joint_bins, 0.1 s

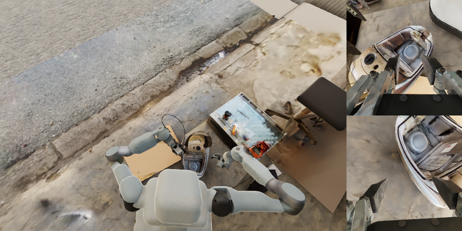R joints -121 -3 54 112 -18 30 -45, 267 -328 257, -4 32 -95, 60 77 24, 77. L joints 14 -53 37 -103 -6 3 74, 295 -57 334, -34 -57 -75, -67 70 -23, 36. Camera 47 15 1568, 44 2 -90, 5 -100 0

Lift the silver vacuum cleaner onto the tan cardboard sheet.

126 125 128 128 126 127 130 191 122 128 137 126 129 130 124 122
